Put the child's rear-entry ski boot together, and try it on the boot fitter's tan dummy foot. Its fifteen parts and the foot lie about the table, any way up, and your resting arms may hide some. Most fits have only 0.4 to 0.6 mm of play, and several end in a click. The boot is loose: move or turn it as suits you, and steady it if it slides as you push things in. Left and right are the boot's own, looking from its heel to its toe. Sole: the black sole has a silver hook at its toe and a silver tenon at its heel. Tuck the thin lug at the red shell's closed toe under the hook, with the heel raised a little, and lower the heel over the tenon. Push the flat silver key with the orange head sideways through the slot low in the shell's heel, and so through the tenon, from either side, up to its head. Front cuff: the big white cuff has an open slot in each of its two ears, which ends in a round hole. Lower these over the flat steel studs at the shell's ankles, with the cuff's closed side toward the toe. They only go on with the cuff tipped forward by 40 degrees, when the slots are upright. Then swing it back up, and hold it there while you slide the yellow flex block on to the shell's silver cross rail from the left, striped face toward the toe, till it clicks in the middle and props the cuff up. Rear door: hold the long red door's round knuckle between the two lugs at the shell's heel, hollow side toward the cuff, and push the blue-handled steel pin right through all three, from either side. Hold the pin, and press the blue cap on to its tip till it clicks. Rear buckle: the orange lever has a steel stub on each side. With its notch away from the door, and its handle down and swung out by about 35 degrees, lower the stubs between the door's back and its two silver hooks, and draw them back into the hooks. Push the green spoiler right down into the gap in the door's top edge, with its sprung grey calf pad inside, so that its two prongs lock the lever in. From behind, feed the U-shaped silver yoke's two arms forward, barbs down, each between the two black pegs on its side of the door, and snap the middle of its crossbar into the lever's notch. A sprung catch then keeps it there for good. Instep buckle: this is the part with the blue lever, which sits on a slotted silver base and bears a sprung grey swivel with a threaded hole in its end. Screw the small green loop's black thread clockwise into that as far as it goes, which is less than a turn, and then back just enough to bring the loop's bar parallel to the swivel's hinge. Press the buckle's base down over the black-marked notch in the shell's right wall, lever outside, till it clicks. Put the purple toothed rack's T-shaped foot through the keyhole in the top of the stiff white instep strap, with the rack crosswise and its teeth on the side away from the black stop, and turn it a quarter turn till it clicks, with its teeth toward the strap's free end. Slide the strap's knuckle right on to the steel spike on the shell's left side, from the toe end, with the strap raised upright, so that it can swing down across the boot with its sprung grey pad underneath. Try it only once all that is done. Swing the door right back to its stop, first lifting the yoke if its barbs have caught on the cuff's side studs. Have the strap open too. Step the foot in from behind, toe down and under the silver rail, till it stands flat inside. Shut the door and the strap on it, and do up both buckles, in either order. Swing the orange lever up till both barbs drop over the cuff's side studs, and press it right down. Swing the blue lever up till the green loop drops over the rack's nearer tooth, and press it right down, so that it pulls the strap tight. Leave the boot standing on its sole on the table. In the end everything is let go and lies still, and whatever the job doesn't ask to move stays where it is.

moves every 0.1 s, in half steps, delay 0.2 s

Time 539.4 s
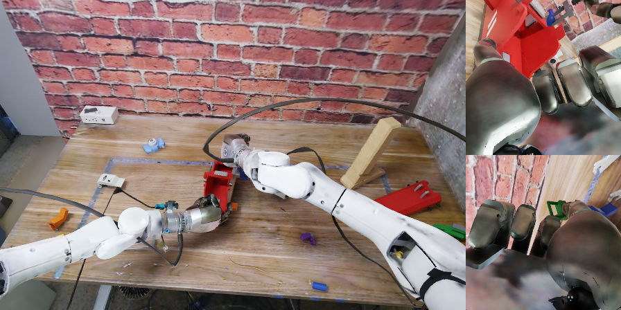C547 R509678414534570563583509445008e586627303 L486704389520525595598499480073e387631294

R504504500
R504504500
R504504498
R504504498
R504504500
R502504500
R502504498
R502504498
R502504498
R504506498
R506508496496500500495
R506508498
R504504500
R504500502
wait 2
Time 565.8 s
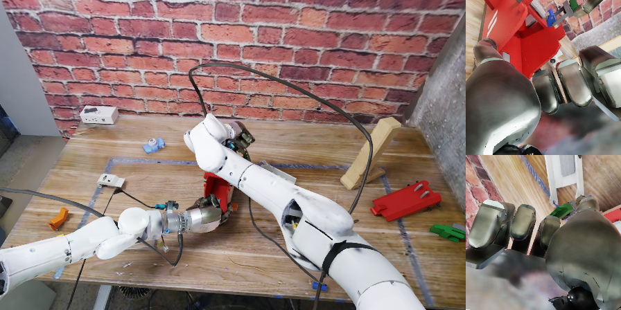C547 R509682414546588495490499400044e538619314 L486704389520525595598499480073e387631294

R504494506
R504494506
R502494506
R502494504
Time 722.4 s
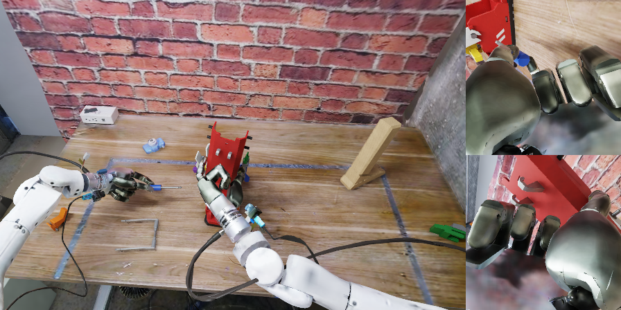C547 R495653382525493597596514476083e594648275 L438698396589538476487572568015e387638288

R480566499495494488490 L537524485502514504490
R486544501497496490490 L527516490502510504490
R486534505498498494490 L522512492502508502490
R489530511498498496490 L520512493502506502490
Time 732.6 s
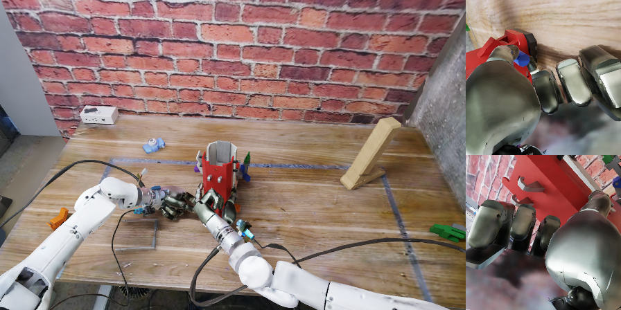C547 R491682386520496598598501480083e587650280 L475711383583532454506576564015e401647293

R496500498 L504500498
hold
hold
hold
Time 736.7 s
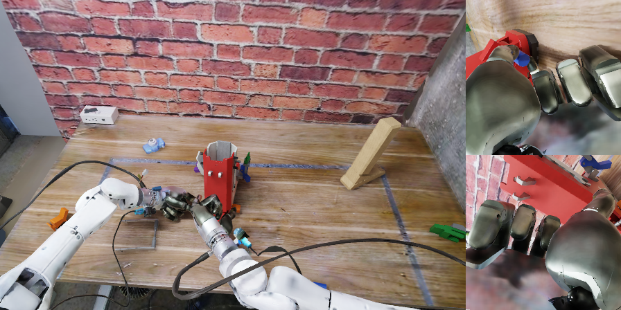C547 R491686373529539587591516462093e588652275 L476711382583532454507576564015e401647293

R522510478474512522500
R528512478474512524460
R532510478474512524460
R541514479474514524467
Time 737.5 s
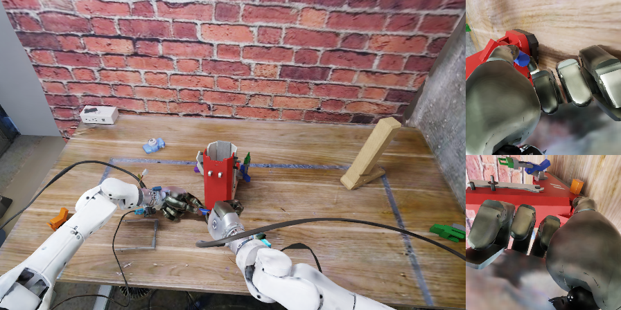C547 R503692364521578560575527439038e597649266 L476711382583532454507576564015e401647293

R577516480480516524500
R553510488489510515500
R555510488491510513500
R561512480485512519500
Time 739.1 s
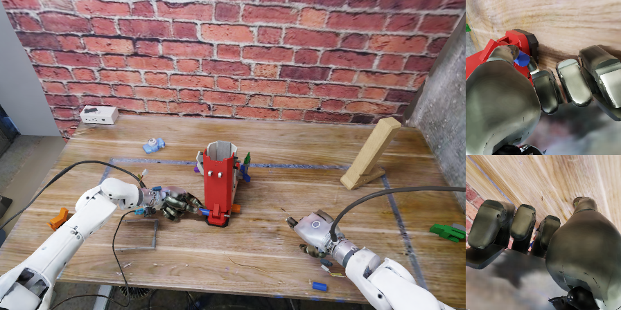C547 R551696351487595530530532410038e621613239 L476711382583532454507576564015e401647293

R573512461488518523500e486538395
R581514456484524529500e480550387
R579514458484526531500
R561512461486524531500
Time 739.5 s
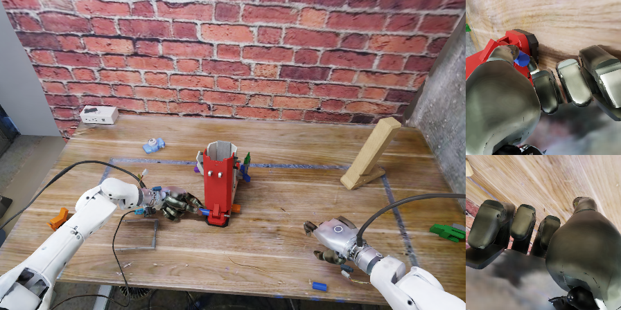C547 R563698344474594523515528405038e619616226 L476711382583532454507576564015e401647293

R551516460486522531500
R537522457484520531500e480522451
R531526456482518531500e481522457
R521528454482518531500
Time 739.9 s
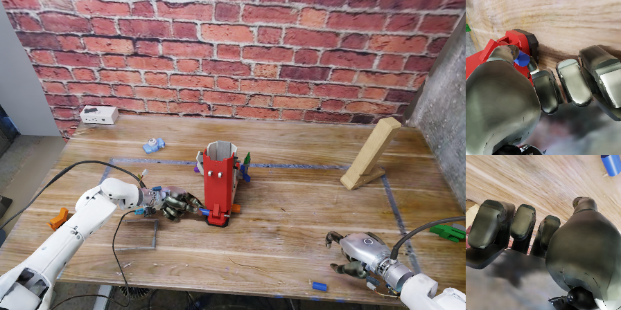C547 R570701337459589519499520402038e616620215 L476711382583532454507576564015e401647293

R515526459484516527500
R508520469489512519500
R500520478493508513500
R493522482493506511500
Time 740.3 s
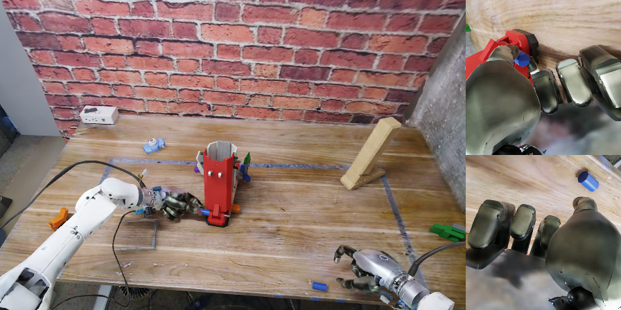C547 R573705330445582515486509401038e613623209 L476711382583532454507576564015e401647293

R491520485495504508500
R493514490497504508500
R493510492497504508500
R494510494496504506500
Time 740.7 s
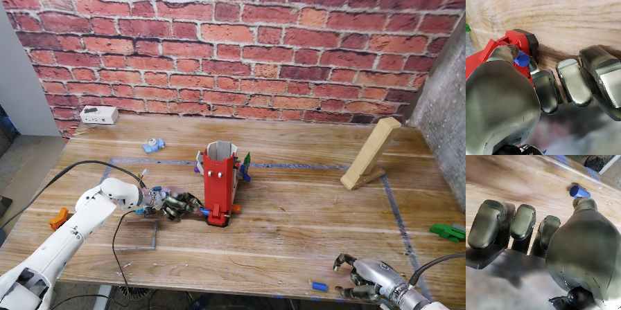C547 R571709326440579513483503402038e612624208 L476711382583532454507576564015e401647293

R494510494496504506500
R496510494496504506500
R498508496
hold
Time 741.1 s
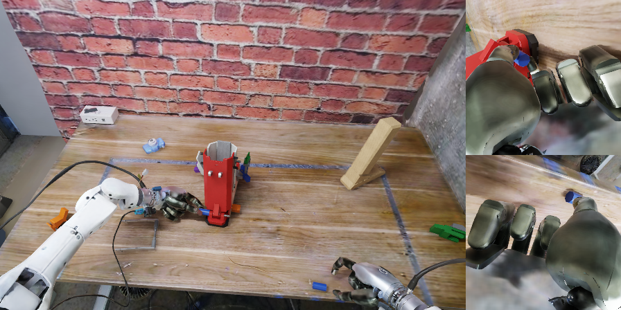C547 R571711325438578512481500402038e612625208 L476711382583532454507576564015e401647293

hold
R498496502
R498498502
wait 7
R488510501
R480520501
R478522502
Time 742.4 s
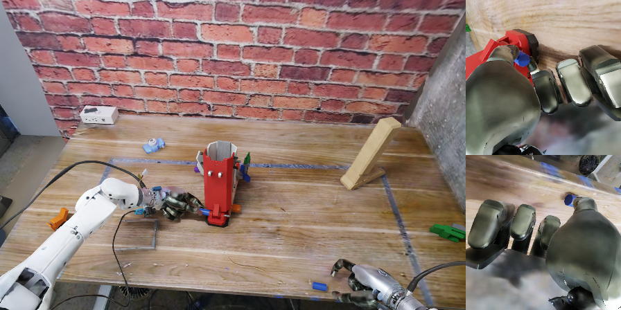C547 R569713325437577513480500402038e611626208 L476711382583532454507576564015e401647293

R482518503
R486516503500500502500
R488514503
R492514503
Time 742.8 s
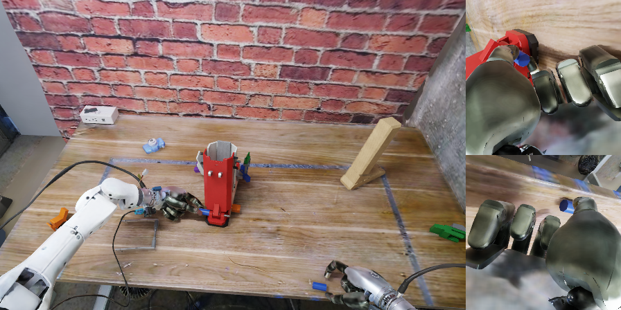C547 R566716325437576512480500402038e611628209 L476711382583532454507576564015e401647293

R492512503
R494512502
R496510502500500498486
R498508502500500498486
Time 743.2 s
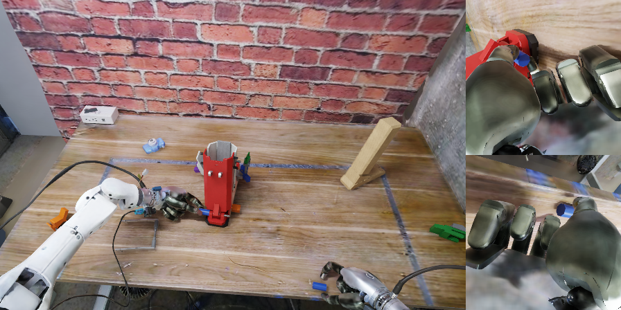C547 R564718326436576512480500402035e611629210 L476711382583532454507576564015e401647293

R498504500500500500470
R500502500502500500477
R502502500500500500488
R502502500500500500488
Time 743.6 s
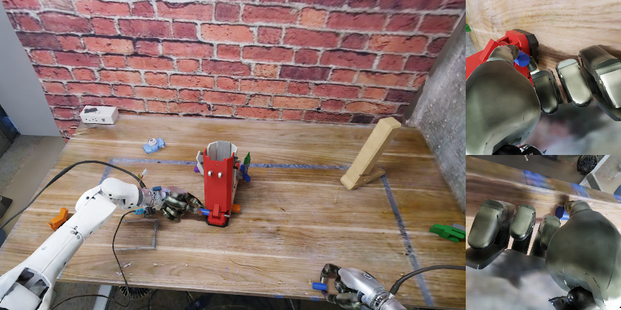C547 R563719326437576513480500402015e610630210 L476711382583532454507576564015e401647293

R502502500500500498488
hold
hold
hold
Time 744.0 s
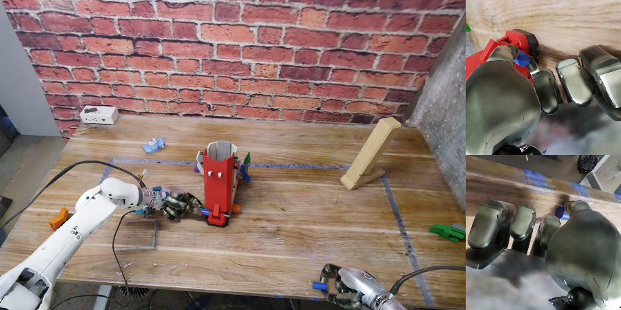C547 R563719326437576513480500402015e610630210 L476711382583532454507576564015e401647293

hold
R476474522
R449446546496500500490
R434440559
R436452561
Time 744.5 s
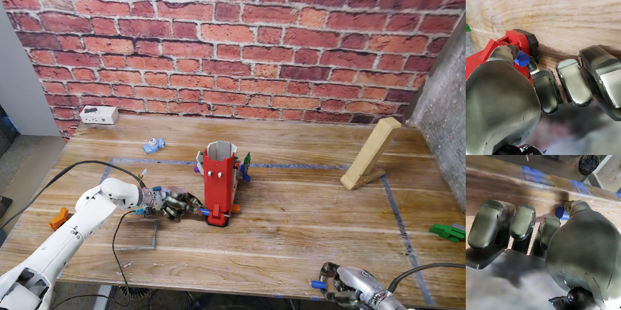C547 R560716329437577512479497402015e610631212 L476711382583532454507576564015e401647293

R440468555500498502490
R459478537
R461478539
R453482546498500500490
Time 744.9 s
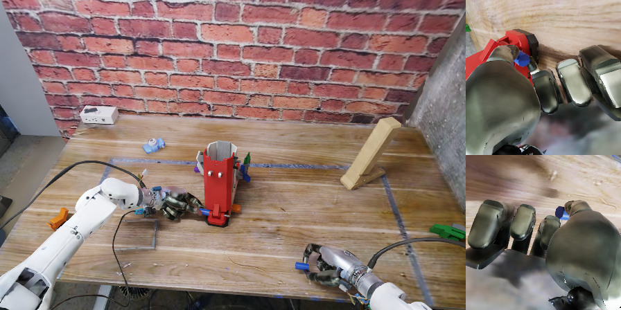C547 R549709339437577511479497402015e610635220 L476711382583532454507576564015e401647293

R440474555
R457476541
R457482541502498502490
R451490546498498502490
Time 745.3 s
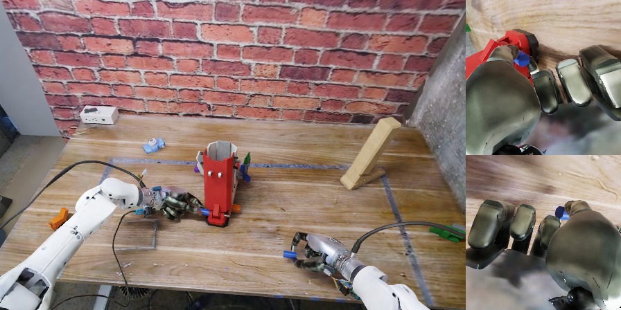C547 R542706346437577510479496402015e609640227 L476711382583532454507576564015e401647293

R438486557
R459484543
R459490543500500502490
R453500548
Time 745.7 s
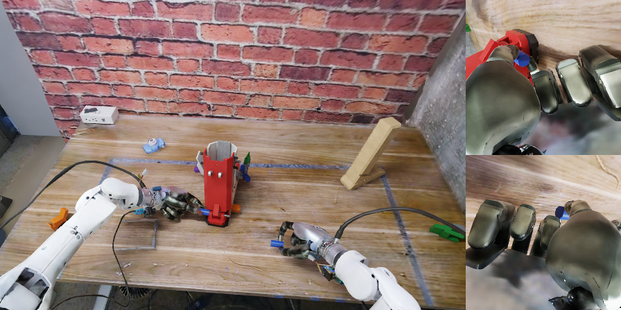C547 R533705354436576509480495402015e605646235 L476711382583532454507576564015e401647293

R438496557498498502490
R455492539
R457494541
R453502546498500500490
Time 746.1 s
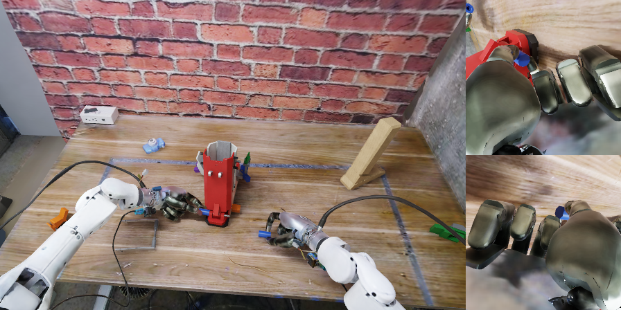C547 R524706363436577508480493402015e599653245 L476711382583532454507576564015e401647293

R441502548
R457496539
R462500531
R468506526
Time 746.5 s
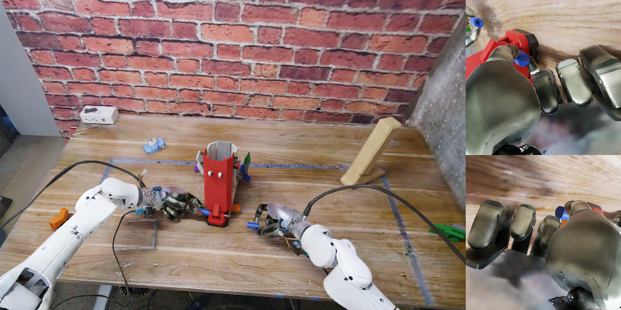C547 R516707370436577507480492402015e594656253 L476711382583532454507576564015e401647293

R466506523
R471504518
R479502516
R487500511
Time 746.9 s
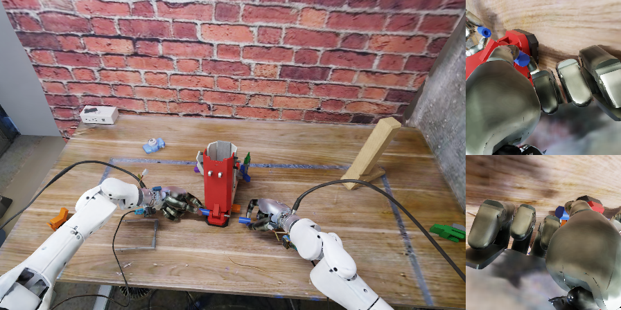C547 R511709374436576507480492402015e590658258 L476711382583532454507576564015e401647293

R489500509498500502490
R489504509
R487504509
R485504509
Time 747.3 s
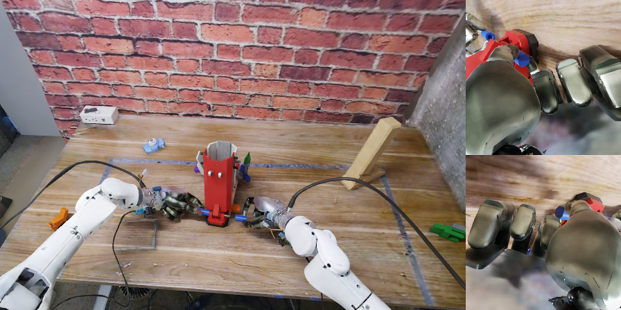C547 R509709375435576506480491402015e588659260 L476711382583532454507576564015e401647293

R485502509
R490500505
R496498502
hold
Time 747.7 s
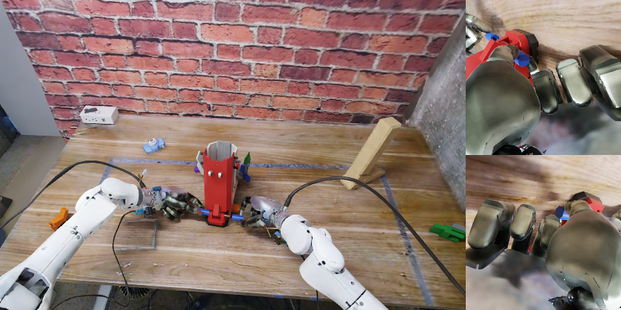C547 R507710376435576506480491402015e586659261 L476711382583532454507576564015e401647293

hold
R496498504500502498490
R492496507
R484494503
R482496503
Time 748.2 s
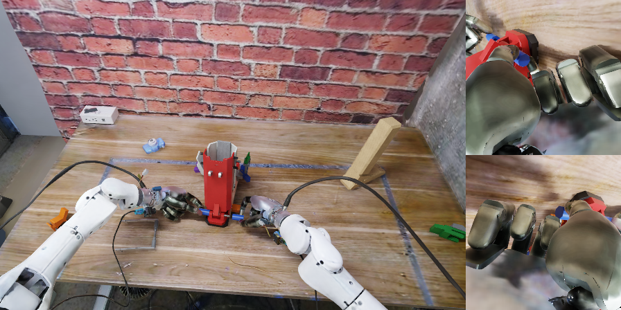C547 R506710377436577507479491403015e585660262 L476711382583532454507576564015e401647293

R482498501
R482500503
R488498503
R496498502
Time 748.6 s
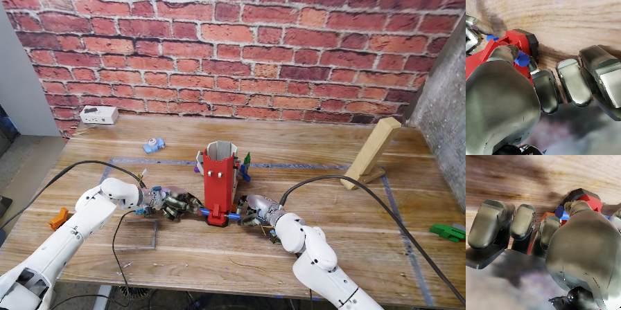C547 R503710377436577506479491403015e584660263 L476711382583532454507576564015e401647293

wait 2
R496498502 L502500498
R490498503
R486498505 L504500498
R486498505
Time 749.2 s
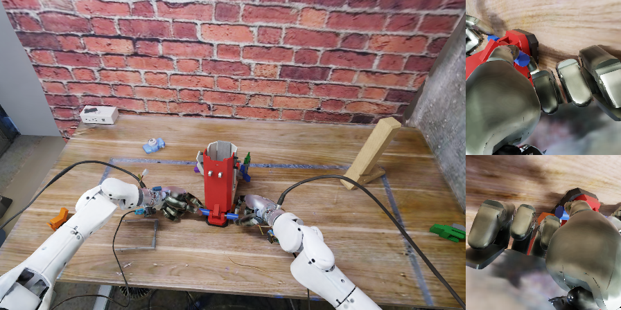C547 R502710377436577506479491403015e583660263 L476711382583532454507576564015e401647293

R488498505 L504500498
R488498503 L504500498
R488498503 L504500498
R490498501 L506500496
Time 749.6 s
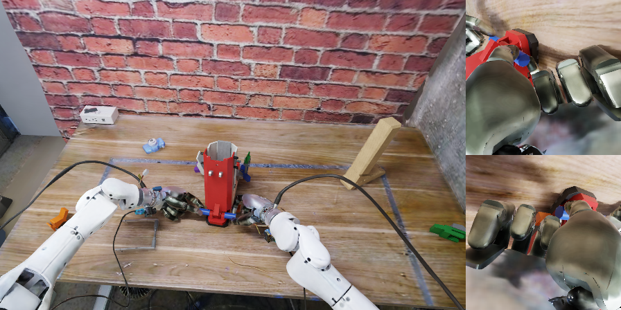C547 R501710378436577507479491403015e582661264 L476711383583532454506576565015e401647293

R492498499 L506500496
R492498499 L506500494
R492498499 L506500494
R492498499 L506500496
R492498499 L506500496
R492498499 L506500494
R492498499 L506502494
R492498499 L506500496
R492498499 L506500496
R492498499 L506500494
R492498499 L506500494
R494498498 L504500496
R498498498 L502500496
R500498496 L500500496
R504498496 L498502496
R504498498 L498502496
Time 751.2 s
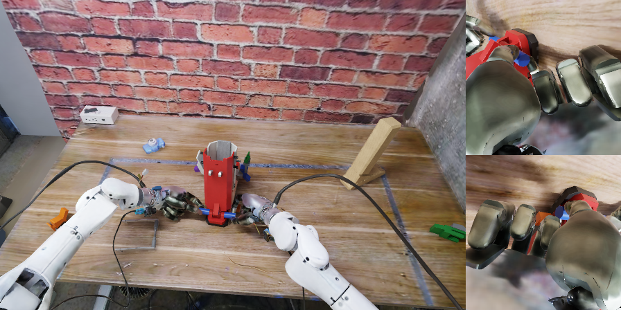C547 R501710378436577507479491403015e582661265 L476711383583532454506576565015e401647293

hold
hold
hold
R502498500500500500514
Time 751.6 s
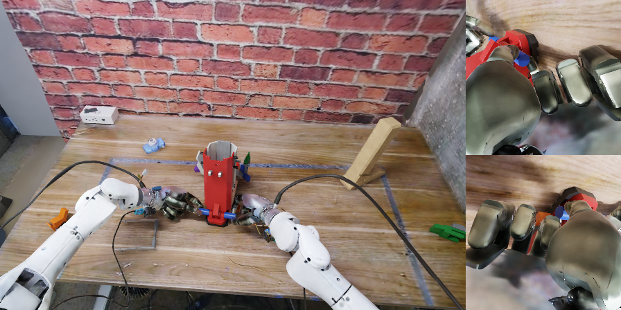C547 R501710378436576506479491403015e582661264 L476711382583532454507576565015e401647293

R500498502500502500510 L500500500
R502496502500502500514
R502496500500500500507
R512484497
R522476494
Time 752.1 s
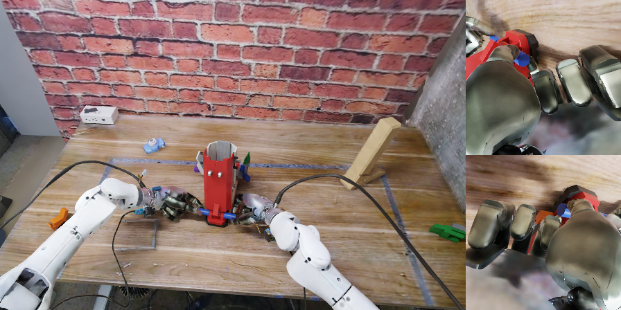C547 R501709378436576507479491403025e583660264 L476711382583532454507576564015e401647293

R537480507500500498473
R543490519500500498473
R535518534500500500495
R523534540
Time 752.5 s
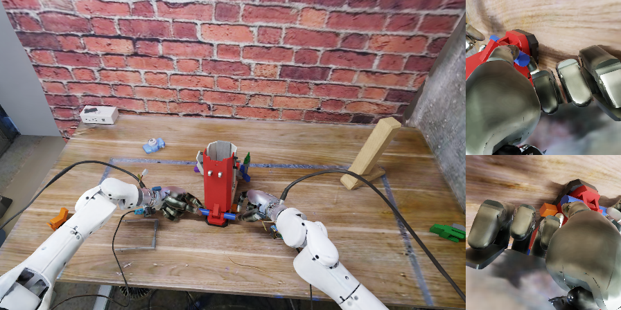C547 R506705379436577507480491403000e585659265 L476711382583532454507576564015e401647293

R513542535
R502532528
R499522520
R495520512
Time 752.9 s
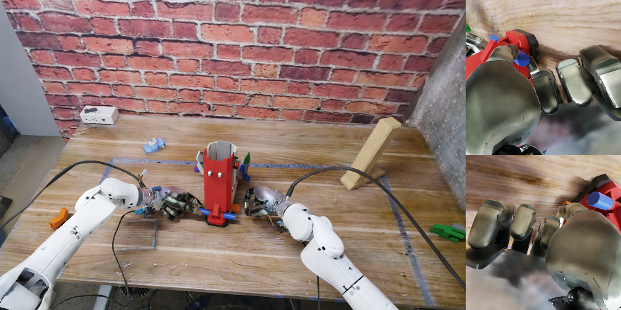C547 R510712386436577507479492403000e584658267 L476711382583532454507576564015e401647293

R491518509
R488516505
R486510503
R484504503
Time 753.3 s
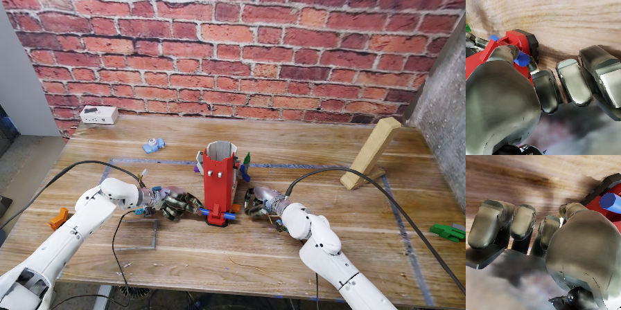C547 R510715388436577507479491403000e582659269 L476711382583532454507576564015e401647293

R482502501
R484500501
R486502501 L502500500
R486502503 L504500498
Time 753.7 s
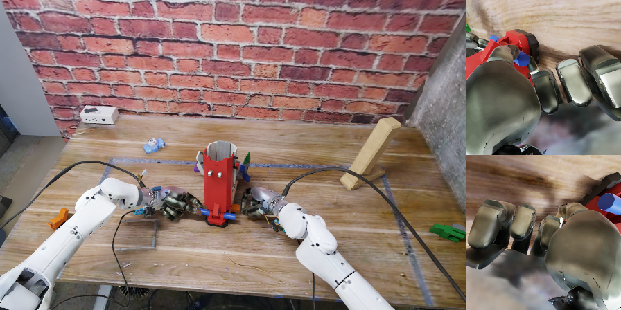C547 R508715389436576507479491403000e581659270 L476711382583532454507576564015e401647293

R490502501
R490500499
R490500497
R490500497
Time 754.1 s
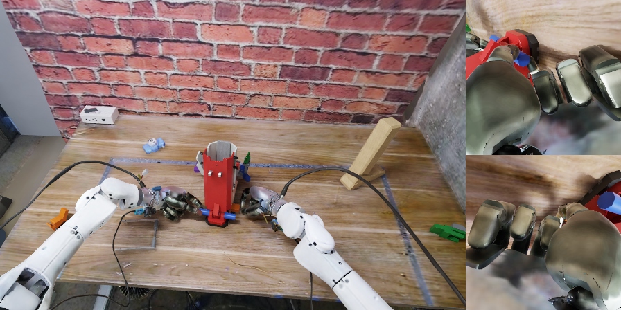C547 R507716389436577507478492403000e581659270 L476711382583532454506576564015e401647293

R490500497
R490500497
R490500497
R490500497
R490500497
R490500497
R490500497
R490500497
R490500497
R502500494
R514500493
R526478504
R537460517
R540454527
R536456529
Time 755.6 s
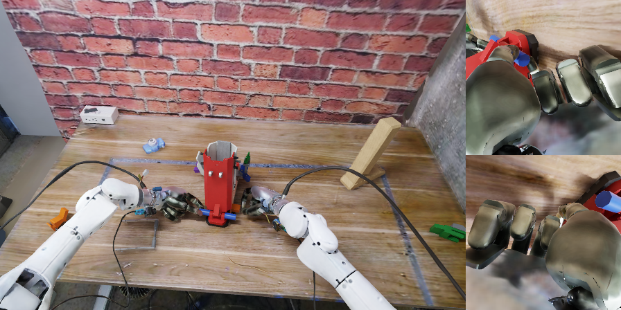C547 R510711390435576506480491402000e582658271 L476711382583532454507576564015e401647292

R523474518
R515490509
R510500501
R508502499
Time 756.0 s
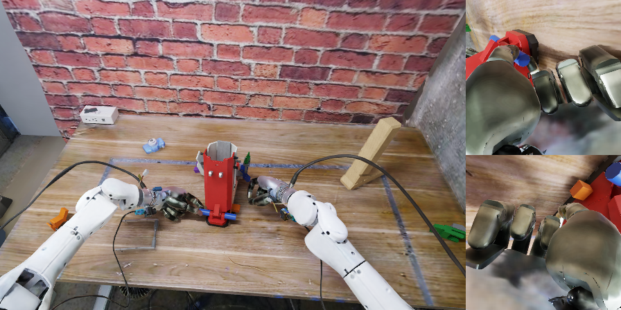C547 R513707393436576507480492402000e584656272 L476711382583532454507576564015e401647292

R508502501
R508502501
R508502499
R508502499
R508502499
R508502501
R508502501
R506502500
R506502500
R535496507498502496535 L500500500500500500514
R561488516497502492535 L500500500500500500510
R576480525497502492523 L500500500500500500508
R580482522497502490500 L498500502500500502509
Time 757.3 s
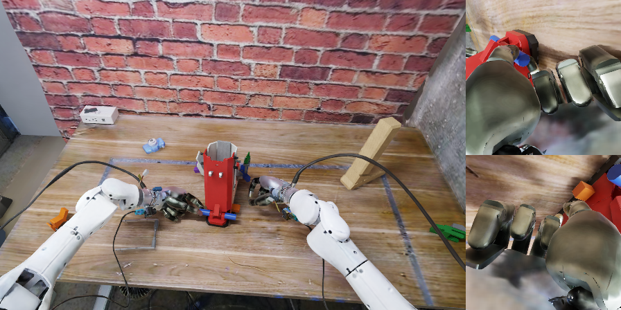C547 R520706394438578505479490403031e586654273 L476711382583531454507576564020e401647293

R584488518497504488500 L496500504500500502509
R583490514495504488500 L494498504502498500505
R581494510495506488500 L467492520502496502500
R581496508495508486500 L440486532502494506500
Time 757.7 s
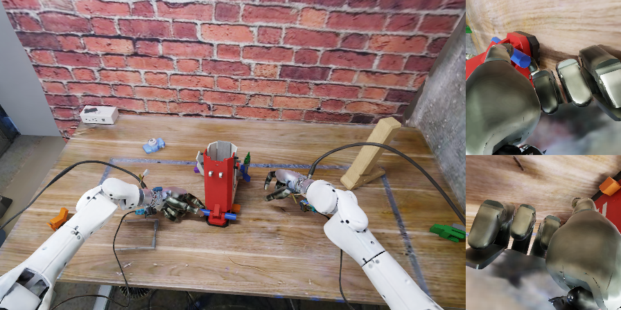C547 R532704396442582504478489403033e591651274 L477710382583531453508576564027e401647293

R582498502495508486500 L421482546503492508500
R552496502497504492500 L446486536502494506500
R554500500497506490500 L450484536503488510500
R564504495495508486500 L445480540505482514500
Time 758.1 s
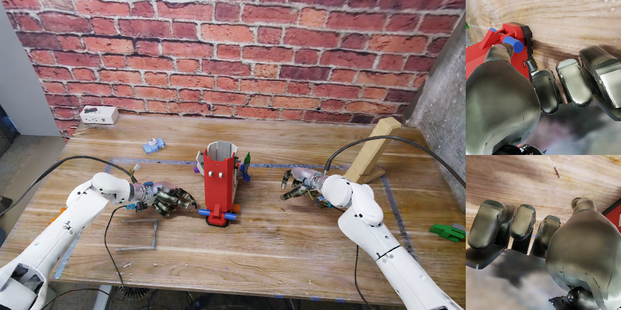C547 R546704396449586503472487405033e595647274 L467708387583534456503576565027e398644294

R578506494493510482500e526476500 L432474551507480516500
R550500498495506490500e518480503 L454486531505488510500
R550502494497506488500 L454484525505488512500
R559508490495510486500 L442476530507484516500
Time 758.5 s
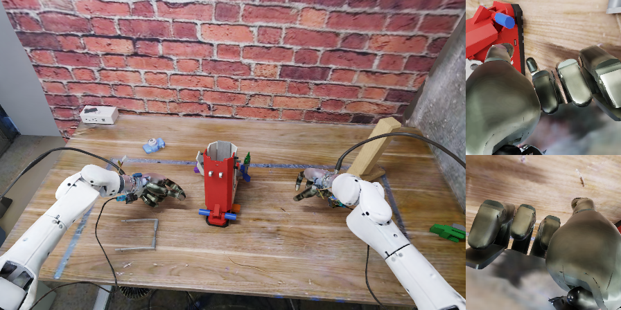C547 R557704395456590502467486407033e598645274 L458704394584541465491574566027e395641293

R573512485493512482500 L427470537509482517500
R547508489495508488500 L450482524505488512500
R547504489497508488500 L451480518507490512513
R559506486497510484500 L439474518509488515513
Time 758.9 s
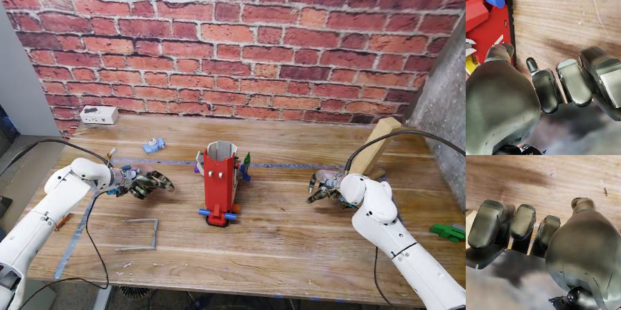C547 R567706393465594502459486410033e601642273 L449699399583549475479570568030e391639291

R573510481495512480500 L422466524511484517507
R545510485495508488500 L447480516507490512500
R543508485497508488500 L448480508507492514500
R557504482499510484500 L438474505511492517500
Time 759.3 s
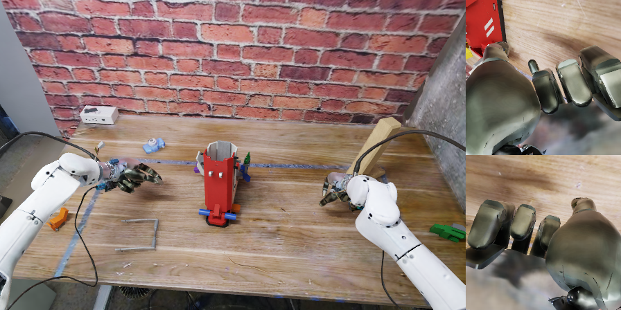C547 R576708390473596501453488413033e602641272 L440694402581556483470565570039e387637289

R572508477497512480500 L420462508514490521500
R547510481497508486500 L444478504509492513500
R545508481497508486500 L448480498509496515500
R558504476499510482500 L439478488511496519500e463470467
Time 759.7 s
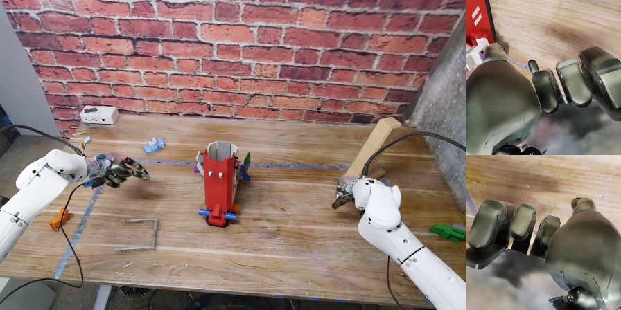C547 R587708388484599502446493416033e604640271 L430689403576565491461557572039e382633285

R570506473499512480500 L427470489516496523500
R570506471498510478500 L428482481514498525500
R572504471498508476500 L436494473514500525500
R570504471498506478500 L440500468512500525500
